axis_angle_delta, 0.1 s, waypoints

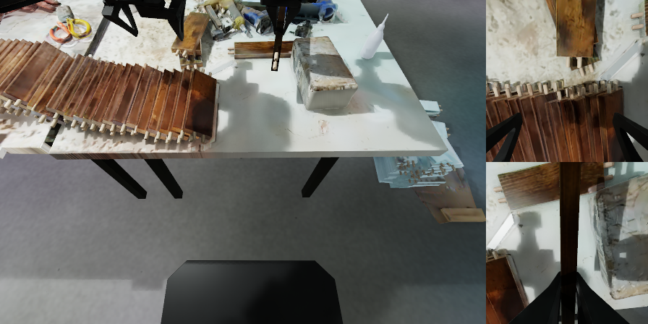R 682 -49 133, 13 -2 -99, -15 -99 0, 14. L 684 208 124, 24 -3 -97, -15 -99 -1, 99. Base. Camera 219 27 382, 50 0 -87, 0 -100 0

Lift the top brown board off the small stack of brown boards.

right position: 0.0 0.0 -0.1; rotation: 0.23 0.85 -0.48 0.2; gripper: 0.0
left position: 0.0 0.1 0.0; rotation: -0.43 0.64 0.63 0.8
base: 1.4 -0.4 0.0
